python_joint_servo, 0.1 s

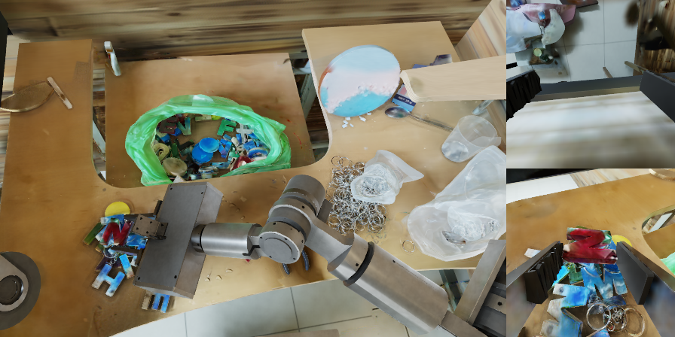R joints 130 -100 -129 -54 34 47 -25, 376 207 119, 25 77 -59, 95 -31 0, 48. L joints 37 95 -111 -102 49 143 -56, 414 536 229, 1 0 -100, 100 -1 1, 96. Camera 194 68 749, 42 -12 -90, -9 -99 10
right.servo_j([2.273, -1.738, -2.254, -0.948, 0.587, 0.824, -0.429])
right.gripper.move(0.048)
left.servo_j([0.647, 1.656, -1.930, -1.786, 0.847, 2.499, -0.974])
left.gripper.move(0.096)

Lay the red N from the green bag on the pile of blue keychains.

right.servo_j([2.270, -1.738, -2.258, -0.933, 0.594, 0.808, -0.439])
right.gripper.move(0.046)
left.gripper.move(0.095)
